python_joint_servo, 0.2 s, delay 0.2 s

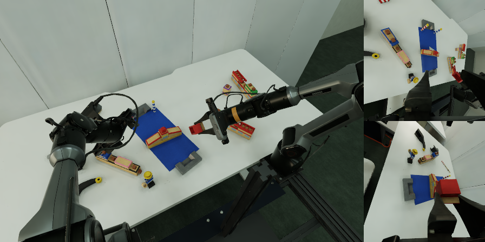R joints 41 68 -21 -68 -11 9, 207 -77 185, 45 66 -60, 81 -3 58, 31. L joints -9 67 -47 -34 51 -5, 256 166 254, 35 -50 -79, 11 -82 57, 74. Camera -179 207 804, 55 -30 -78, -48 -88 0
right.servo_j([0.715, 1.183, -0.371, -1.184, -0.200, 0.163])
right.gripper.move(0.031)
left.servo_j([-0.161, 1.163, -0.818, -0.599, 0.885, -0.092])
left.gripper.move(0.074)

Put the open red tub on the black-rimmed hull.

right.servo_j([0.496, 1.413, -0.572, -1.207, -0.918, 0.266])
right.gripper.move(0.000)
left.servo_j([-0.271, 1.188, -0.858, -1.056, 1.039, 0.481])
